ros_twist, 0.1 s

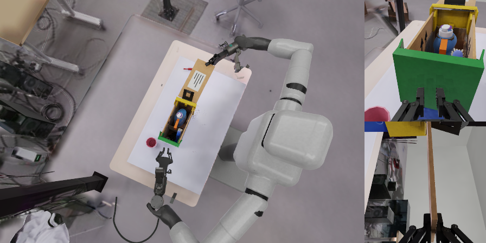R 402 -344 216, 54 84 -1, 0 1 100, 5. L 409 185 193, 29 -94 -18, -96 -29 0, 16. Camera 313 192 1240, 8 -17 -98, -91 -42 0

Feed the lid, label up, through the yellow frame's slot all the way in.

right_twist: {linear: {x: -0.002, y: 0.008, z: 0.001}, angular: {x: 0.00, y: 0.00, z: 0.00}}
right_gripper: {position: 0.000}
left_twist: {linear: {x: -0.002, y: -0.003, z: -0.015}, angular: {x: 0.00, y: 0.00, z: 0.00}}
left_gripper: {position: 0.016}
